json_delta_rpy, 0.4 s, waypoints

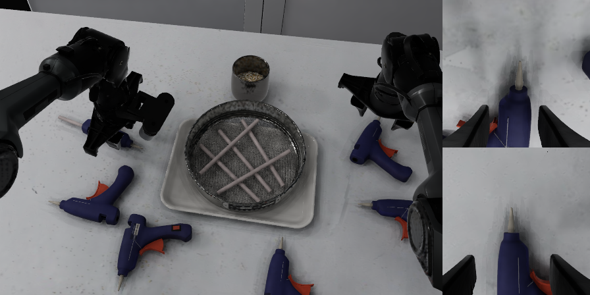R 569 -232 60, 30 -9 -95, -37 -93 -3, 52. L 470 217 33, 10 7 -99, -97 22 -9, 40. Camera 4 -47 718, 56 10 -82, 17 -98 0

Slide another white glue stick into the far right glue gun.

{"right": {"position": {"x": 0.1, "y": 1.0, "z": -46.8}, "rotation": {"roll": -0.6, "pitch": 0.9, "yaw": -0.7}, "grip": 0.50}, "left": {"position": {"x": -12.0, "y": -82.0, "z": 61.3}, "rotation": {"roll": -14.4, "pitch": -4.7, "yaw": 31.9}, "grip": 0.19}}
